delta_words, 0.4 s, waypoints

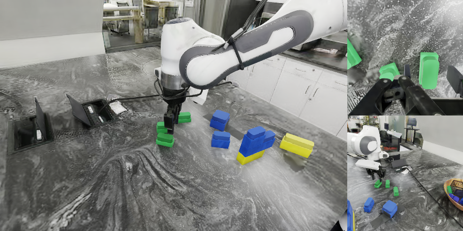R 14 420 530, 1 100 2, -27 2 -96, 56. Camera 499, 2 57 82, 100 -4 0

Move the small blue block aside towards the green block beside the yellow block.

R right 88 up 22 near 13 tipnear 1 ccw 4 close 1
